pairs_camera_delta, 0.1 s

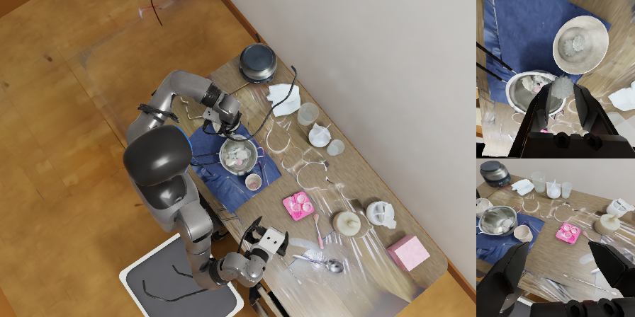R 102 200 956, 41 -57 71, 85 52 -8, 82. L -26 -97 1118, 0 20 98, 48 -86 18, 30. Camera 1182, 0 -21 -98

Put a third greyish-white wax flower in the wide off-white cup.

R: position x=+0 y=+0 z=+0 rotation rx=-0.1 ry=+0.1 rz=+0.0 | L: position x=-16 y=-27 z=+12 rotation rx=-0.5 ry=-1.4 rz=-7.0 grip=-11
